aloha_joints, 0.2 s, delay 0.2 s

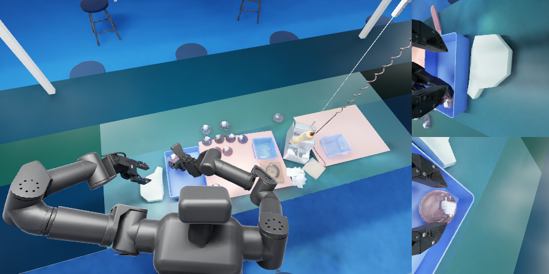R joints -52 -12 70 -93 -74 49 -35, 455 181 55, 45 52 -73, 75 -66 0, 63. L joints -5 124 -29 -135 -114 -9 27, 306 286 164, 17 -47 -86, 94 35 0, 61. Camera -90 -11 1272, 50 2 -87, 8 -100 2
[-0.081, 2.158, -0.510, -2.349, -1.994, -0.149, 0.479, 0.57, -0.903, -0.209, 1.229, -1.628, -1.288, 0.864, -0.616, 0.58]

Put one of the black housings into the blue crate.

[-0.081, 2.158, -0.510, -2.349, -1.994, -0.149, 0.479, 0.56, -0.887, -0.195, 1.262, -1.577, -1.236, 0.818, -0.572, 0.70]
